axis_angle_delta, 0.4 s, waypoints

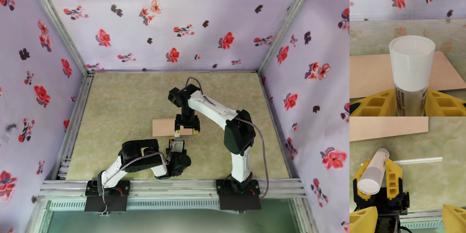R 236 -68 136, -19 -2 -98, -4 -100 3, 63. L 238 -21 43, 99 -6 -15, -6 -100 0, 25. Camera -175 -1 960, 51 -1 -86, -1 -100 0

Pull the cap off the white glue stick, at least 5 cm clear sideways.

right position: 1.2 3.2 -0.4; rotation: 0.66 -0.26 -0.70 1.5; gripper: 6.4
left position: 0.1 -0.1 -0.4; rotation: 0.90 -0.39 -0.19 0.4; gripper: 0.0
